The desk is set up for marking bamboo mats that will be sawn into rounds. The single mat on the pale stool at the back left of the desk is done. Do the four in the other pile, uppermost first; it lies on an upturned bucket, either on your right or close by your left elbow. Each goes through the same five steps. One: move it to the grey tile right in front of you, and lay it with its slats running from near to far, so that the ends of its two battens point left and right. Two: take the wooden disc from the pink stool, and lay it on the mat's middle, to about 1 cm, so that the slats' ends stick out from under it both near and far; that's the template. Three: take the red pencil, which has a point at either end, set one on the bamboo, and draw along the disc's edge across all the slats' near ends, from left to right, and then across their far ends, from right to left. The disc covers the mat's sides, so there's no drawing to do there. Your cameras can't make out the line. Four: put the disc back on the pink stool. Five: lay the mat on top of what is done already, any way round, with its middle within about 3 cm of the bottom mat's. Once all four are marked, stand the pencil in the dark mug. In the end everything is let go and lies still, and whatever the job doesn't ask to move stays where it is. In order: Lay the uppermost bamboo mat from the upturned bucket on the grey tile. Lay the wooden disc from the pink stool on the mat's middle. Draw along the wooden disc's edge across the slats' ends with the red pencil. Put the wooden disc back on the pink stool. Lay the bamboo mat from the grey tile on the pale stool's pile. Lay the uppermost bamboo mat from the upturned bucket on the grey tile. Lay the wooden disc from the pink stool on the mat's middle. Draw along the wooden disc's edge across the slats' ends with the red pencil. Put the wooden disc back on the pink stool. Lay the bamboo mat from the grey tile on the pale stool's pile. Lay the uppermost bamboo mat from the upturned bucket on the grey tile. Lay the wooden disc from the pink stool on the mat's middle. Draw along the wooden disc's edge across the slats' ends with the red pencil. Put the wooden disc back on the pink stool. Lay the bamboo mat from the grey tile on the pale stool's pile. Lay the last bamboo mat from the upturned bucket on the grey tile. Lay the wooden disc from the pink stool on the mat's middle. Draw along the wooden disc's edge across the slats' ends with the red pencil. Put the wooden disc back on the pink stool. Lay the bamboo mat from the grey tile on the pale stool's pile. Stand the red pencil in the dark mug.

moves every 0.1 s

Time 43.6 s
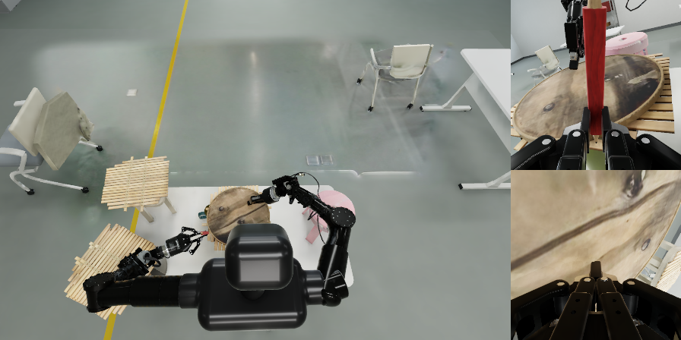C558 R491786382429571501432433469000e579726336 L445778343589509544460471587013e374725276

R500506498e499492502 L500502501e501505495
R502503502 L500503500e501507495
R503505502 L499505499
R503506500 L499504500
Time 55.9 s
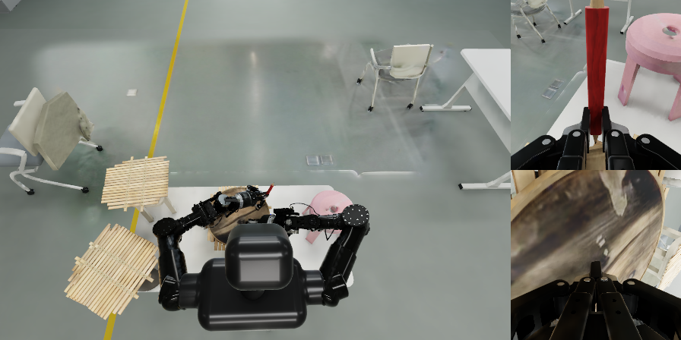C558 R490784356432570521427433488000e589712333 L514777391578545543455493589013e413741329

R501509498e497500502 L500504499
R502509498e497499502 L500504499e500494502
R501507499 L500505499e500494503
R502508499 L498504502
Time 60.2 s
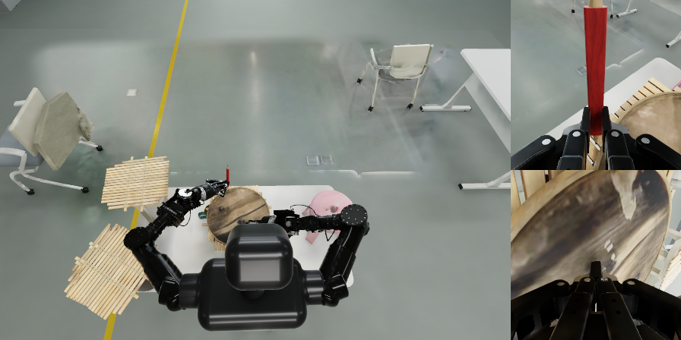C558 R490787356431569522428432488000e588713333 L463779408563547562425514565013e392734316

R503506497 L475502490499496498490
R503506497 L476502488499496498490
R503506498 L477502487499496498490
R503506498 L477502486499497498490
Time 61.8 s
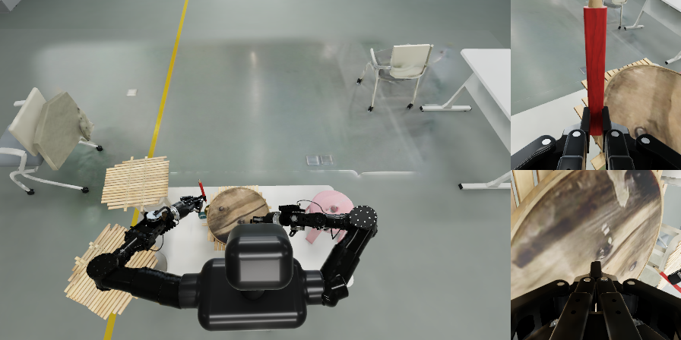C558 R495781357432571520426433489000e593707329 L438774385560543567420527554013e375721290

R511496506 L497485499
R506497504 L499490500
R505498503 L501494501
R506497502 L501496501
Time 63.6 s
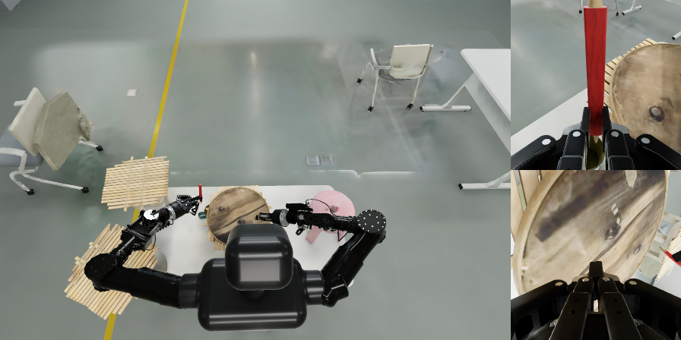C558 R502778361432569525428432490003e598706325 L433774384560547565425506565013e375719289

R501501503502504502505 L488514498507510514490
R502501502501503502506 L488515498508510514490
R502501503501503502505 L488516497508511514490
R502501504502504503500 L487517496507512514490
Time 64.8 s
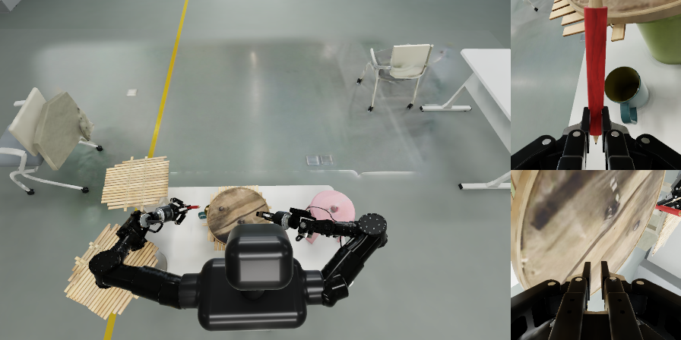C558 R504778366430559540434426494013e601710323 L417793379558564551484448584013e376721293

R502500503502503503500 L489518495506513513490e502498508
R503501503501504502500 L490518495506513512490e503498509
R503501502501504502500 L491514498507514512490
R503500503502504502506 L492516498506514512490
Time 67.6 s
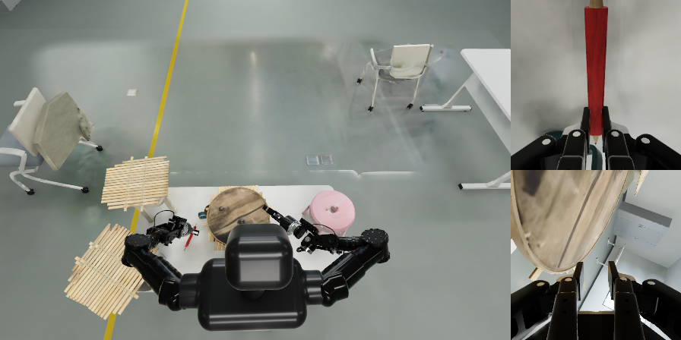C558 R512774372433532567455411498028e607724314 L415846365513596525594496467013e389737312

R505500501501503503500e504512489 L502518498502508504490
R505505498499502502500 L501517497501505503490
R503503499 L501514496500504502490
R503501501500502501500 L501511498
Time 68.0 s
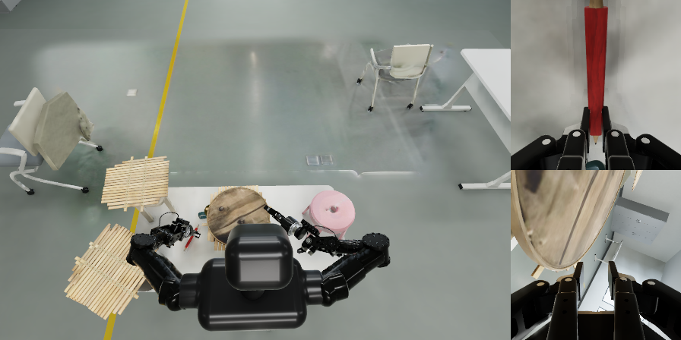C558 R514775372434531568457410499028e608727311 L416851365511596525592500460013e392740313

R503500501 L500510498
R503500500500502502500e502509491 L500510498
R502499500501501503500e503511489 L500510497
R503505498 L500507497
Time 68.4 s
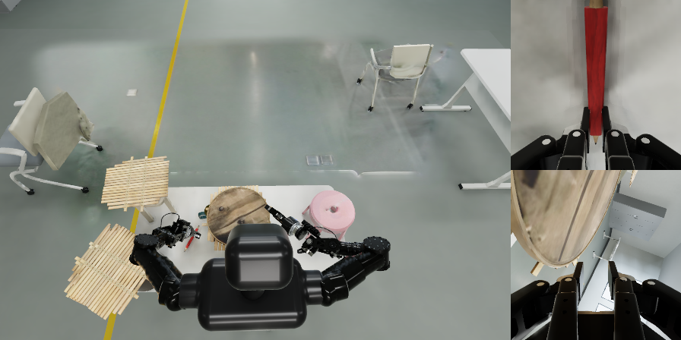C558 R515775373434529570459409499028e609729309 L416854365511596525592500460013e394742314

R504503499500502502500 L500504498500500500520
R505501500500503503500 L500502498500500500520
R504502500 L500502498500500500516
Re501505495 L500502498
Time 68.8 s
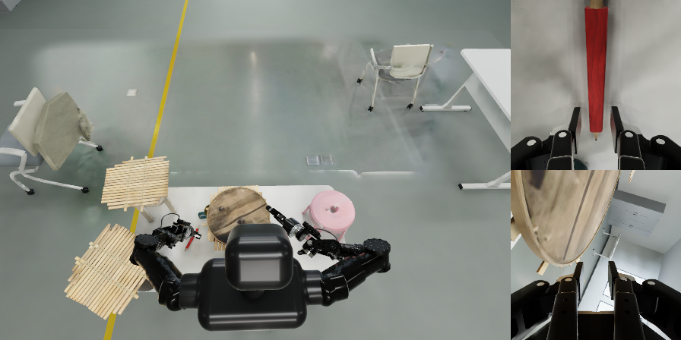C558 R516776372435527571461408500028e609730307 L416855365512596525592500460032e394743314

Re501505496 L499502498
R500502499
hold
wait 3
R502500500501501502500
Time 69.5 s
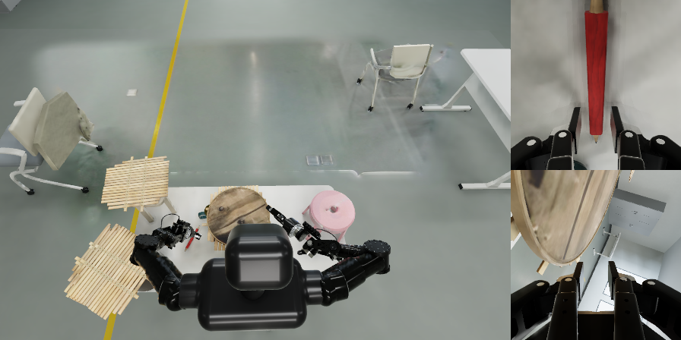C558 R516776373435527571462407500028e609732306 L416855365512596525592500460032e394743314

R504501500501501503500
R505503499501502504500
R506503499501502504500
R506503499500502504500 L499488497
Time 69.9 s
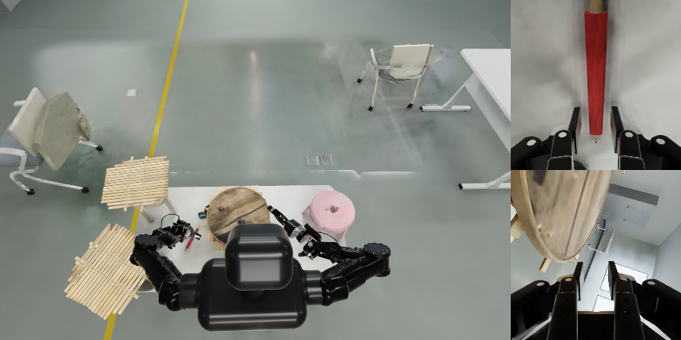C558 R518776372435522573467406499028e609733304 L416855365512596525592500460032e394743314

R506503499500501504500e502510487 L498477493
R505504499500501504500e501511485 L502473488502495496500
R506509497499501504500 L509476482504491492500
R504506497500501504500 L513481474503489489500
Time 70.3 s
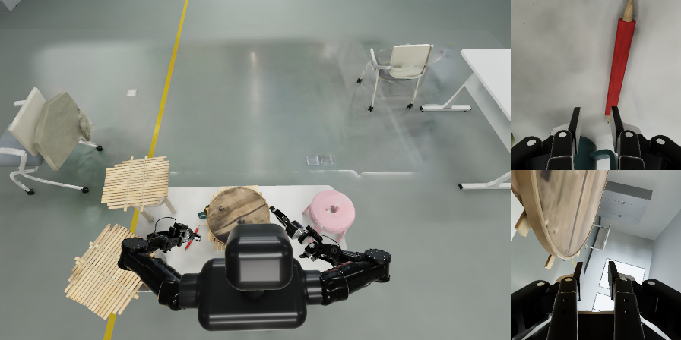C558 R520777372435518574473404499028e610737300 L420845358518594530594493467032e386736307

R505505499500501504500 L514484470503488489500
R505506499500500504500 L513484470503487488500
R505506499500500504500 L514485468502487487500
R504507499500500504500 L510485469502487487500
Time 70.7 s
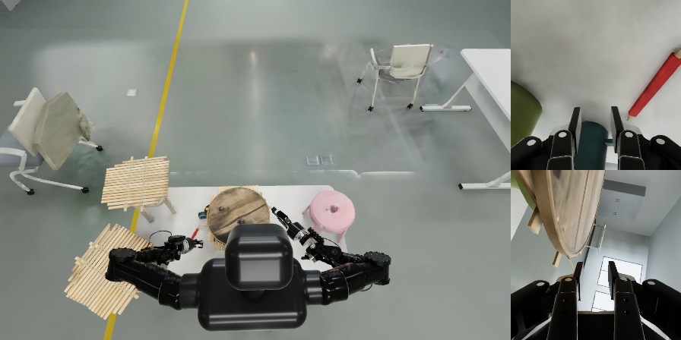C558 R522779372435514575477403499028e610738298 L426839349527589538596479481032e380733299

R503506499500499504500e499508491 L509485468502488486500
R504507499499498504500e499508490 L507484468502488485500
R504508498499498504500 L506484468502488484500
R503508498499499504500 L506483469502489484500
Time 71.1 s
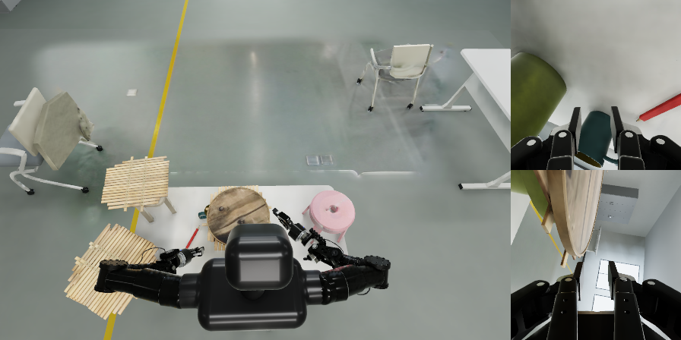C558 R523782372432511573483401499028e610741295 L431831338539579548591458495032e376730289

R502506499499499504500 L506484470501489484500
R502506499499498504500 L507483471501489483500
R502505500500498504500 L508483472501490483500
R502506501500498504500e496510493 L510482474501490484500
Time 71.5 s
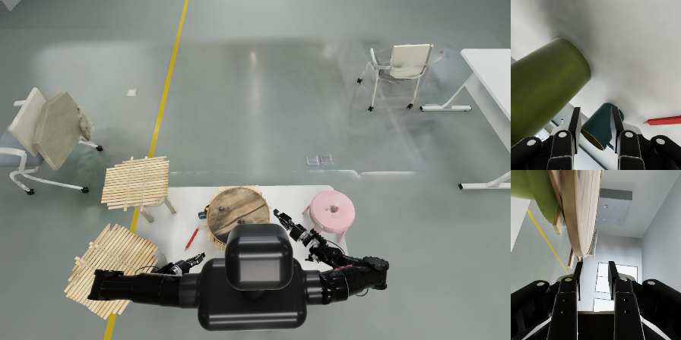C558 R524784372430507571489401499028e609743294 L435822327550564559576435506032e375729281

R501505500500498504500e496511491 L512481476501490484500
R501508498499498504500 L516480480501490483500e500506476
R500507499499498504500 L518479484501489483500e502509474
R500505500499498504500 L521480482499489483500
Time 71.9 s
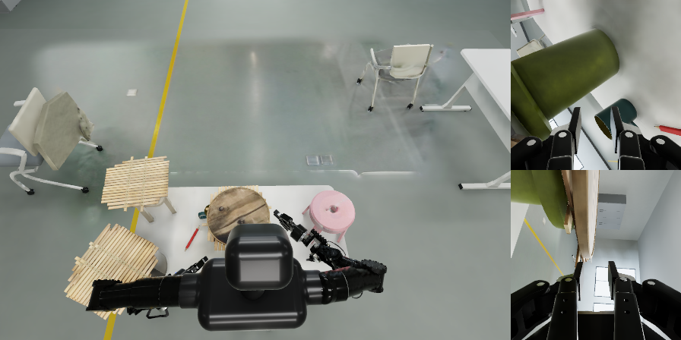C558 R524787371428504569495400500028e607746292 L442813321554549568557419513032e375731272

R499505500500498504500e494511493 L523479486500489483500
R499505500500498504500e493513491 L524476492502488483500
R499508498499499504500 L524475492502487483500e509517470
R499504498 L524473495503487484500e512517465
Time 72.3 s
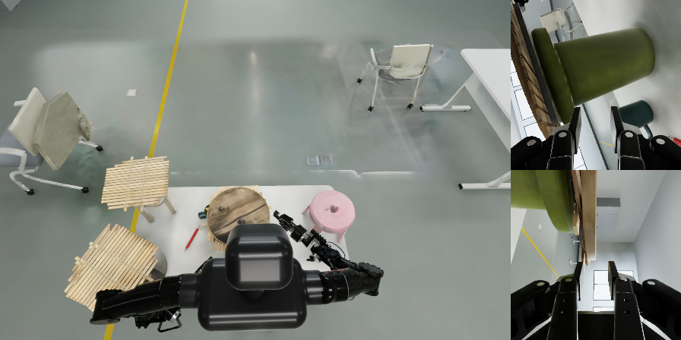C558 R524789371426500567499400500028e605750290 L451802319551532579534407516032e378737264

R500501500 L521478492501487486500
Re497506490 L513485496500491491500
Re496508488 L510487500501491492500
R499503497 L508486504503490493500e516510471
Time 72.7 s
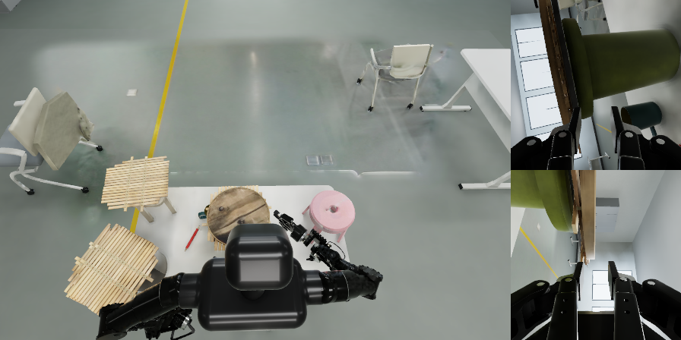C558 R524789371426500567500400500028e604752288 L456795319544523587520403516032e383742254

R499502498 L509488503502491493500
R501498501 L507492502500493494500
L505492505501494496500
Re495508489 L504494505501495497500e514504480
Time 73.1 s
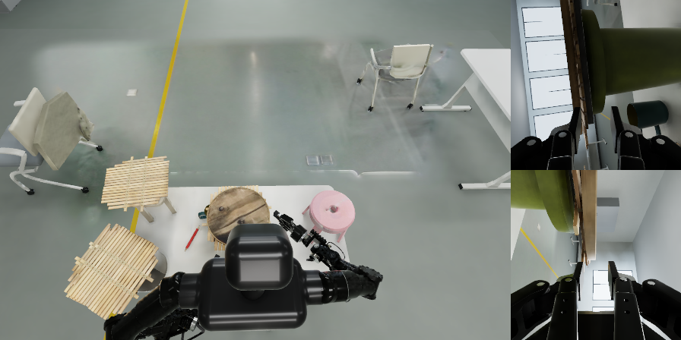C558 R524789371426500567500400499028e604752288 L458792320538519591512402515032e388745247

Re494509487 L503495505501495497500e514503481
R499502498 L503496503500495496500
L503495504500496496500
R501499502 L503495505501496497500
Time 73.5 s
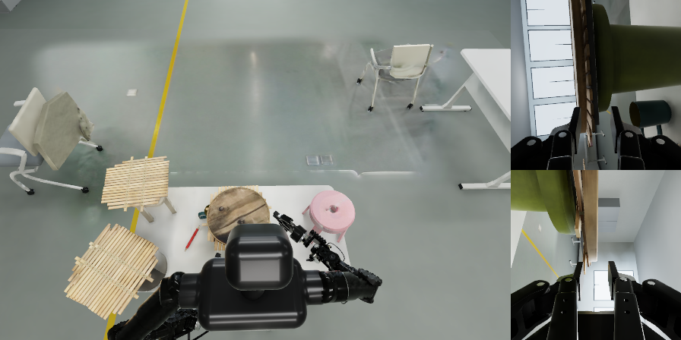C558 R524789371426500567500400500028e603754285 L459790322532516593507401515032e393746241

L502496504501497498500e515500482
Re495506492 L501499502e512497483
Re496505492 L499503498
R500502498
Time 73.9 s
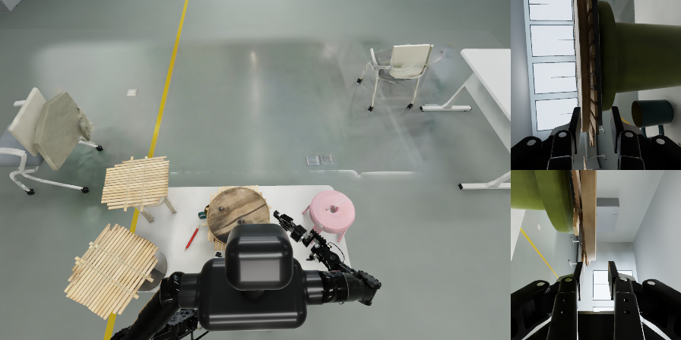C558 R524789371426500567500400500028e602755283 L459789322531515594505401514032e397746237

hold
hold
hold
hold
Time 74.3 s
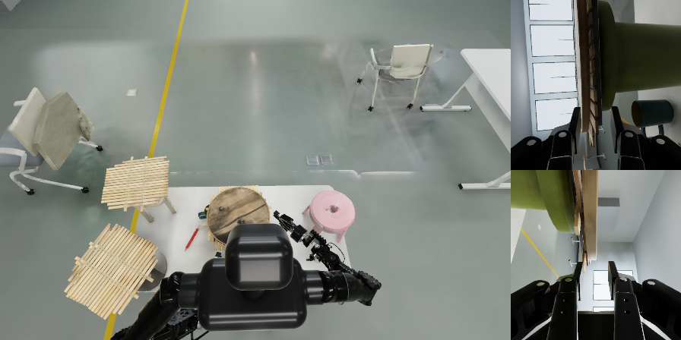C558 R524789371426500567500400500028e602755283 L459789322531515594505401514032e397746237

hold
hold
hold
R493500500
R487500500
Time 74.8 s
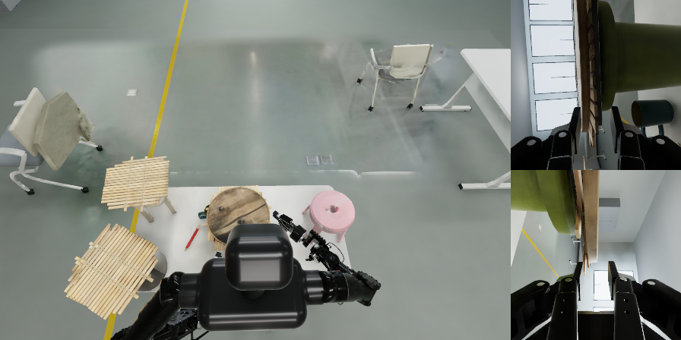C558 R522789371426500567500400500028e601756283 L459789322531515594505401514032e397746237

R484499500
R485498501
R491498501500500501472
R497498501500500501472e496504497
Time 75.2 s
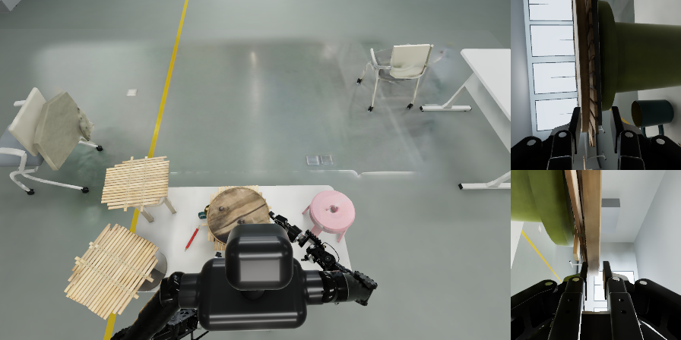C558 R518789371426500567500400500013e599758283 L459789322531515594505401514032e397746237

R500499501500500500483e497503497
R500499500500500500491
R499499500500500500491
R500499500500500500491
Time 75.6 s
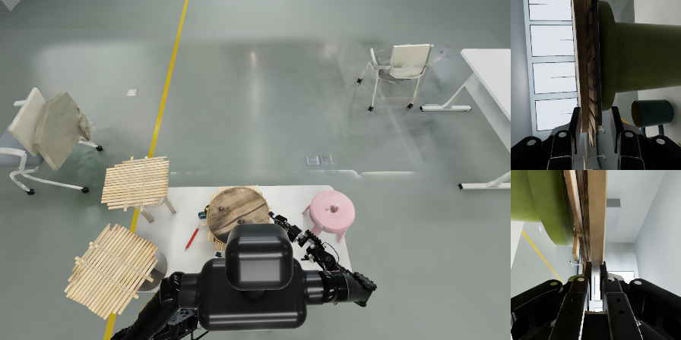C558 R518789371426500567500400501010e599758282 L459789322531515594505401514032e397746237

R505499500
R510499500
R513500501
R514500501
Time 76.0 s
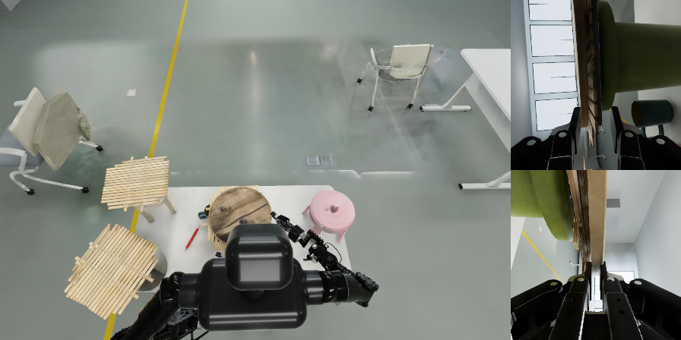C558 R521789371426500567500400501010e600757282 L459789322531515594505401514032e397746237

R509500501500500500517
R504500501500500500517e498502496
R501500501501500500514e497503496
hold
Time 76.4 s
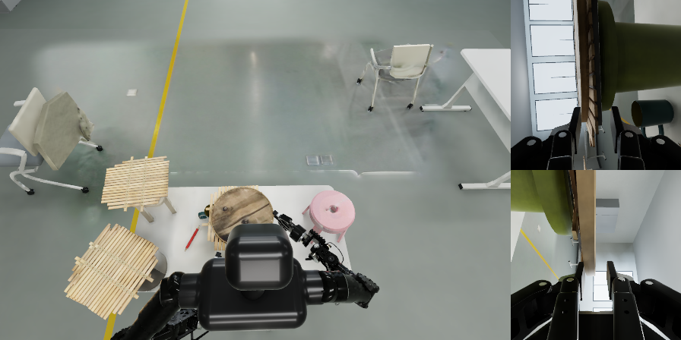C558 R523788371426499567500400500025e600757281 L459789322531515594505401514032e397746237

hold
hold
hold
R494500500
R486500500
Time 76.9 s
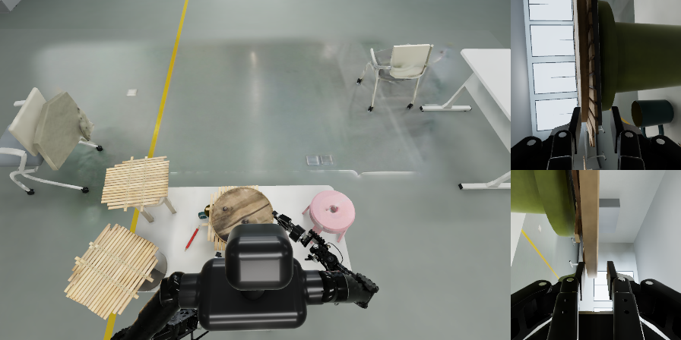C558 R521789371426500567500400500025e600757281 L459789322531515594505401514032e397746237

R488499500500500500474
R495498500500500501474
R500498501500500500485
R499498501501500500490
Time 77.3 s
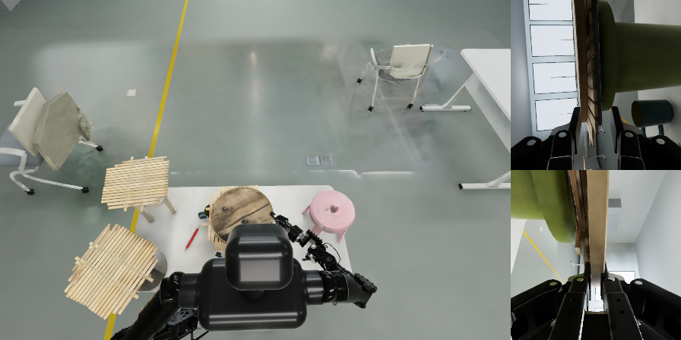C558 R519789371426501567500400501011e599758281 L459789322531515594505401514032e397746237

R499498500501500500490
R500498501501500501490
R500489501
R499480500
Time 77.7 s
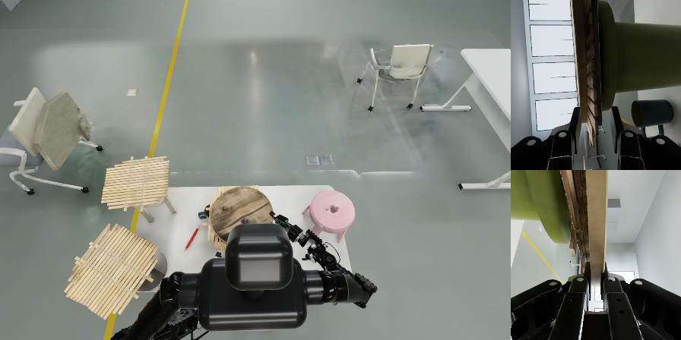C558 R519787371426500567500400501011e599758281 L459789322531515594505401514032e397746237

R500476500
R501478500
R502487500
R502495500e500500495
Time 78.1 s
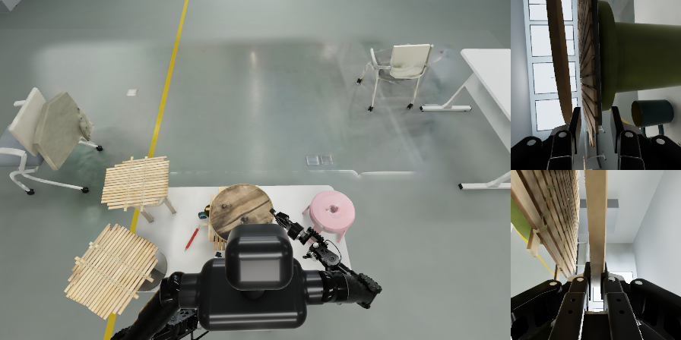C558 R519781371426500567500400500011e602756281 L459789322531515594505401514032e397746237

Re498502495
hold
hold
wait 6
R512500498500503501490
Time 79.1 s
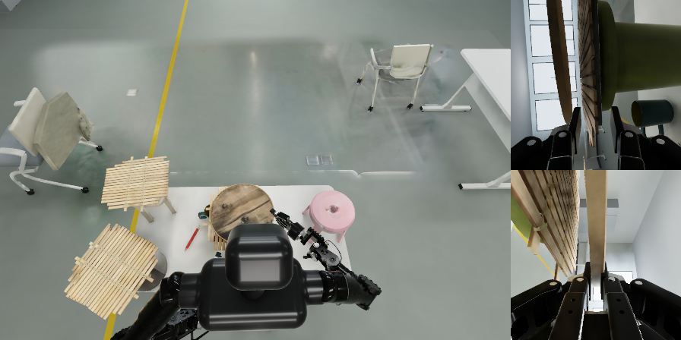C558 R520780371426499567501400500011e601756279 L459789322531515594505401514032e397746237

R524501497500507502490
R533504496499509501490
R536504495499510501490
R537503495500510501490
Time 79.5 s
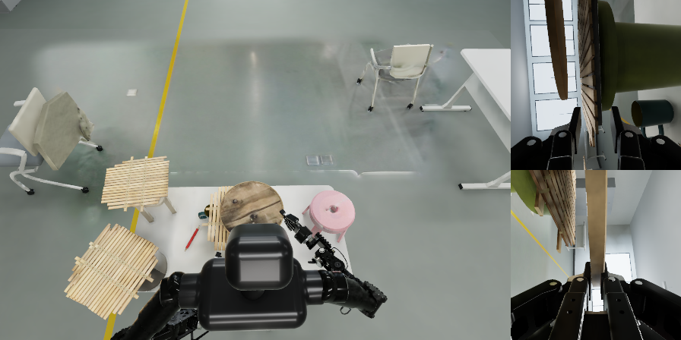C558 R532780370435497576504400499011e603753272 L459789322531515594505401514032e397746237

R537504494500510501490
R537505494499511500490e499495475
R538505494499511499490e496496474
R535505492499510500490
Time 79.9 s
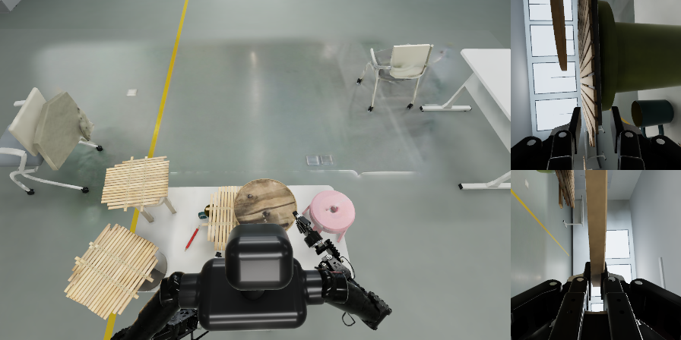C558 R548781368448496585504400498011e603751264 L459789322531515594505401514032e397746237

R534504491499510500490
R536504492499511500490
R536502492499511500490e492497477
R536502492499511499490e489499476
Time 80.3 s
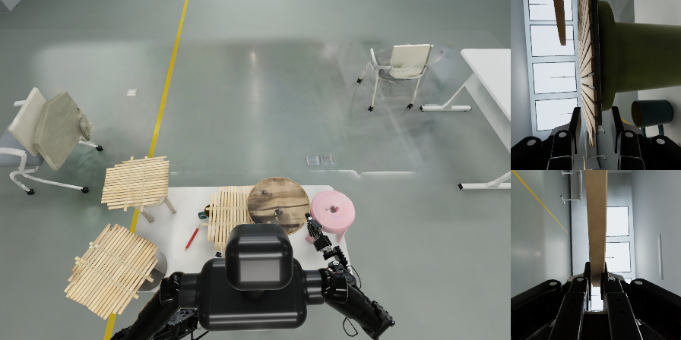C558 R563781366461496592504400498011e602748256 L459789322531515594505401514032e397746237

R535504490499511500490
R534503490499510500490
R536502491499511500490
R536503491499511500490e484503480
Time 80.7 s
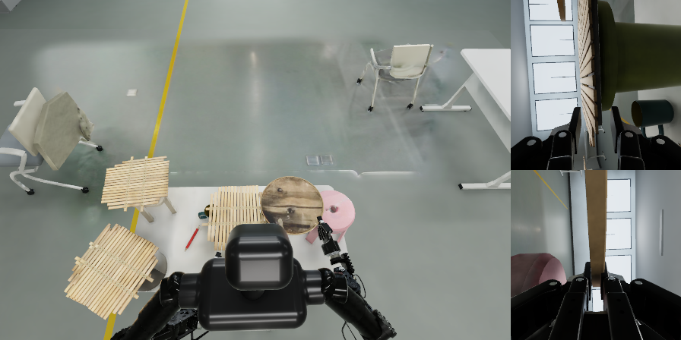C558 R578781363476497597503400497011e600746249 L459789322531515594505401514032e397746237

R536503491499511500490e479506480
R535506489499512501490
R534506489499511501490
R536504490500511500490
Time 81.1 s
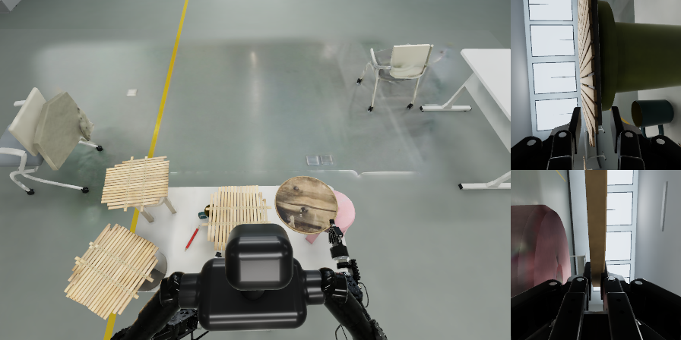C558 R592783359491497600503400497011e594748243 L459789322531515594505401514032e397746237

R536504490500510500490e482507490
R535506490499510500490e479510490
R534508490499511501490
R533509490499510500490
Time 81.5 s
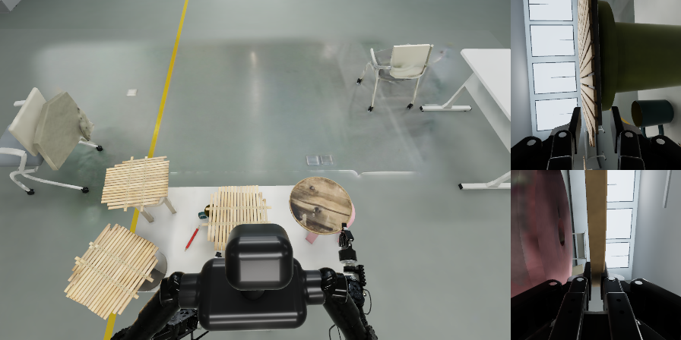C558 R605784356504498600503400497011e589750241 L459789322531515594505401514032e397746237

R535507491499510499490
R536507491498509499490e487509499
R535506491498509499490e486511500
R524515493499507500490
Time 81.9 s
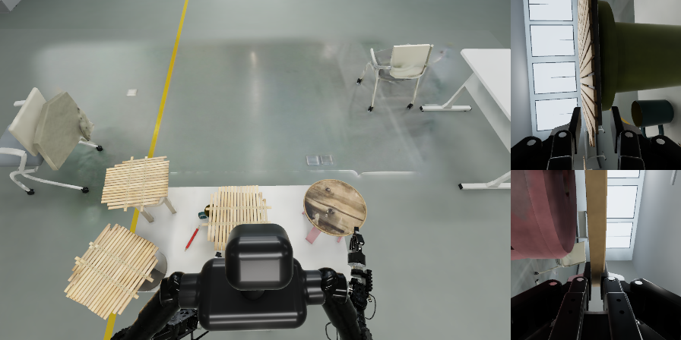C558 R621788351518500598501400500011e585753241 L459789322531515594505401514032e397746237

R515522497499504499490
R507520500
R502516502e489515510
R499510502500500501522e489512506
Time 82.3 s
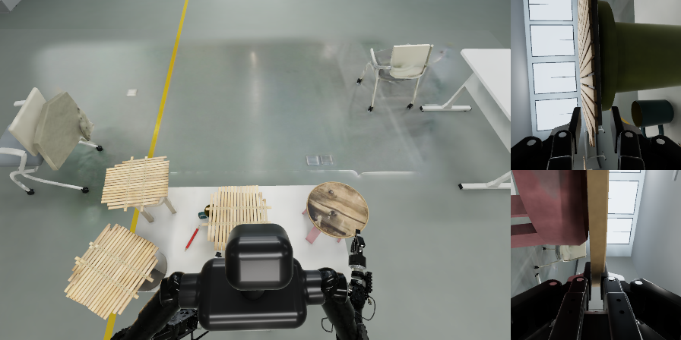C558 R624794351520499598499400499012e583757244 L459789322531515594505401514032e397746237

R499507501500501502522
R499502501499500500518
R500502501
R500503500
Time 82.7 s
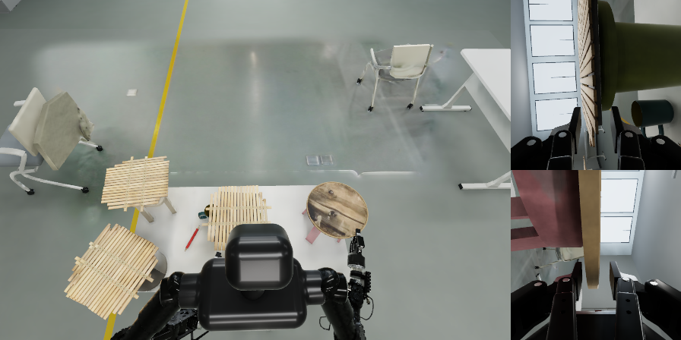C558 R624794351521499598500400499031e582758244 L459789322531515594505401514032e397746237

R501504499
R501503500
R504502494
R506501490
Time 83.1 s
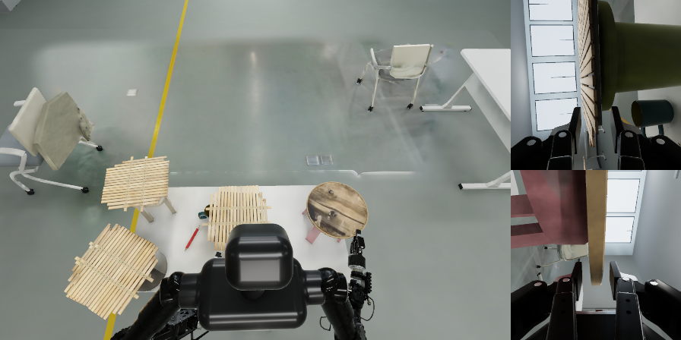C558 R625795350521500598500400500031e582758244 L459789322531515594505401514032e397746237

R507500488
R505500491e491504498
R504499493499500501500e488505498
R502501494498501502500
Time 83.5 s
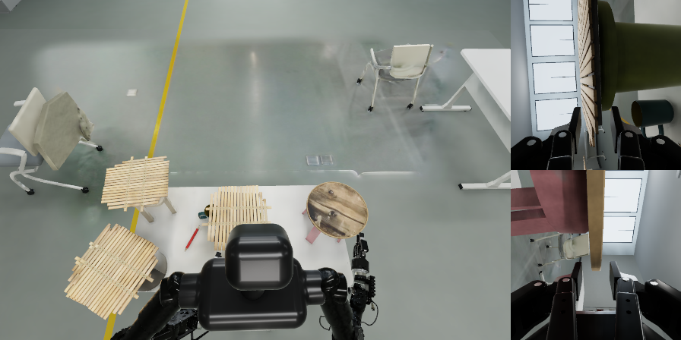C558 R627795346521501598500400501031e580758243 L459789322531515594505401514032e397746237

R502499494
R503499493498500501500
R503498493497500501500
R502498496e494500497
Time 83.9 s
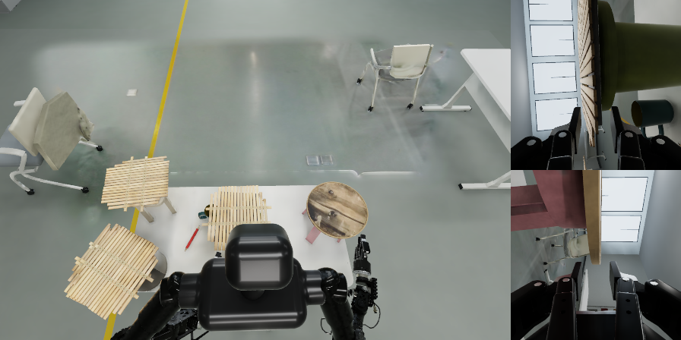C558 R628795344521504598501400504031e580756241 L459789322531515594505401514032e397746237

R501499498e493503500
hold
hold
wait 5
L500499507503500499500
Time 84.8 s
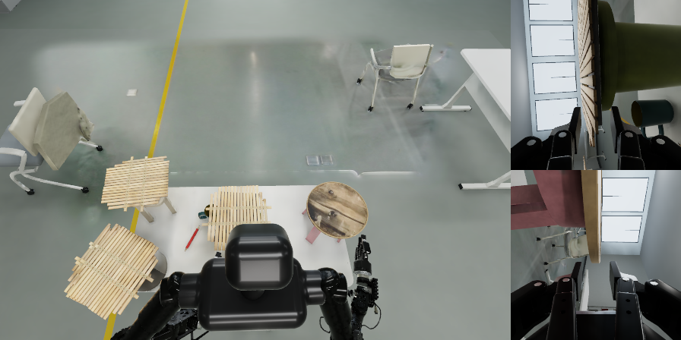C558 R629794344521505598501400505031e578757240 L459789323531515594505401514032e397747237

L500499514506500498500
L499499518505500499500
L500499517e511505493
L500498510501500500469e511501490
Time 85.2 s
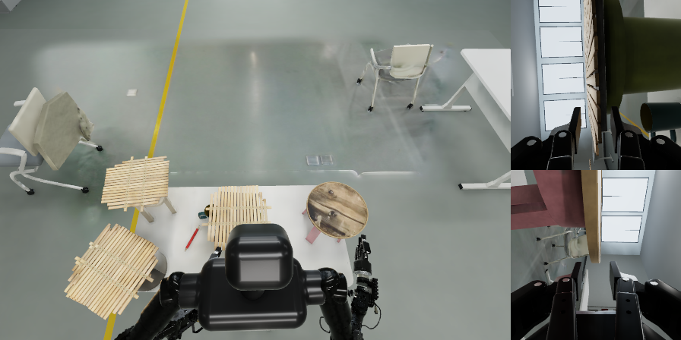C558 R629794344521505598501400505031e578757240 L459789329531510594504400509026e399750238

L500499502499499499469
L500500500500500500480
L500499501500500500493
L500500500500500500493
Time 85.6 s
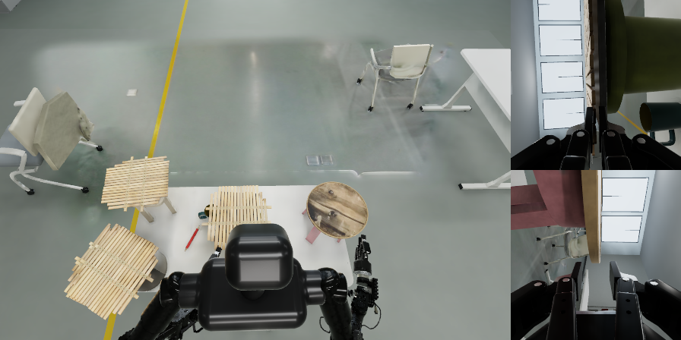C558 R629794344521505598501400505031e578757240 L459789329531510595503400509008e400749236

L500500500500500500493
L500492500501500500493
L500484500503500499493
L500478500504500499493
L500475500504500499493e508487483
